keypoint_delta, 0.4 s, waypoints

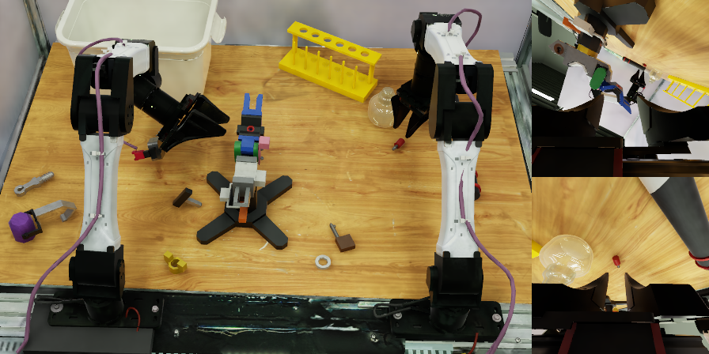R 301 1142 1104, 0 100 -1, 61 -1 -79, 29. L -96 1068 1032, 81 48 -33, 8 47 88, 66. Camera 1199, 0 77 64, 100 0 0

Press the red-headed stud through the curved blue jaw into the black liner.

R500497499497499506503500499 L512486507505496499506481497
